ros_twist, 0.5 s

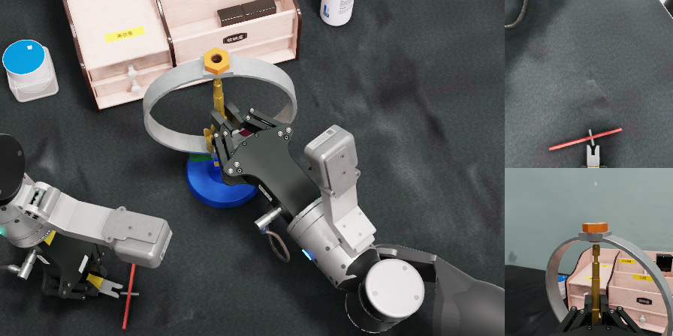R 513 30 153, 87 48 11, 49 -87 -4, 10. L 403 205 16, -17 -24 -96, -88 48 3, 16. Camera 95 78 860, 44 -8 -89, -19 -98 0

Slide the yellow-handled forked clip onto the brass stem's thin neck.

right_twist: {linear: {x: 0.000, y: 0.000, z: 0.000}, angular: {x: 0.00, y: 0.00, z: 0.00}}
right_gripper: {position: 0.000}
left_twist: {linear: {x: 0.000, y: 0.000, z: 0.066}, angular: {x: 0.00, y: 0.00, z: 0.00}}
left_gripper: {position: 0.000}
